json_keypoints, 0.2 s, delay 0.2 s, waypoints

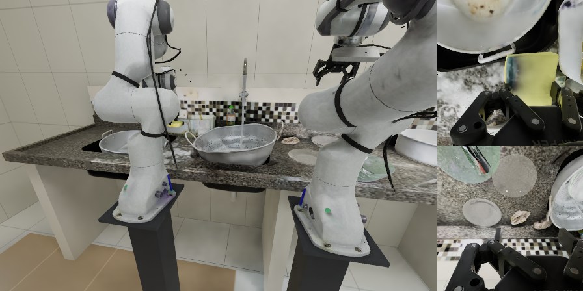R 345 -358 573, 46 1 -89, 0 100 1, 88. L 572 456 310, 5 -1 -100, 98 -18 5, 61. Camera -538 -53 628, 91 17 -37, 18 -98 0
{"right": {"points": [290.0, -358.6, 680.2, 344.6, -412.0, 572.9, 344.7, -303.6, 573.8]}, "left": {"points": [566.2, 457.1, 429.8, 612.4, 448.5, 312.1, 532.5, 463.1, 307.8]}}

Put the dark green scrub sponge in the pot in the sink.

{"left": {"points": [540.7, 518.9, 415.2, 566.7, 513.0, 296.4, 526.8, 521.4, 294.3]}}
